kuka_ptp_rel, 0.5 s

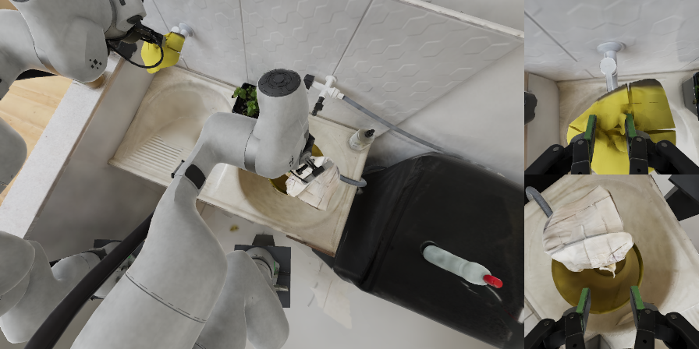R joints -56 -31 42 -139 6 109 121, 375 -418 298, -17 -20 -96, -64 76 -5, 50. L joints -60 25 44 -87 -15 135 9, 721 8 390, 49 -8 -87, -35 -93 -11, 36. Camera 232 -336 929, 16 3 -99, 4 -100 -2

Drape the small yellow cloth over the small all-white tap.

R: GRIP(49.9)
L: PTP_REL {A1 3.37, A2 8.58, A3 -0.17, A4 12.29, A5 2.43, A6 -4.40, A7 -1.41}
L: GRIP(0.0)
